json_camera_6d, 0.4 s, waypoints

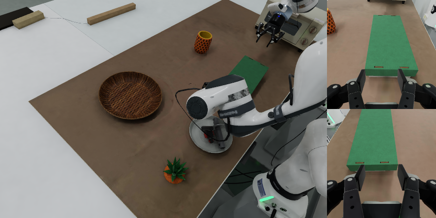R 531 -355 1157, -56 82 -6, -80 -52 31, 57. L 255 -78 911, 47 -22 86, 80 52 -30, 59. Camera 761, 13 -60 -79
{"right": {"position": [0.531, -0.355, 1.157], "rotation": [-0.221, -0.221, -0.950, -0.796, -0.521, 0.307], "gripper": 0.057}, "left": {"position": [0.255, -0.078, 0.911], "rotation": [0.383, -0.824, -0.416, 0.798, 0.523, -0.301], "gripper": 0.059}}

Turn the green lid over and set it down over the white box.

{"done": true}
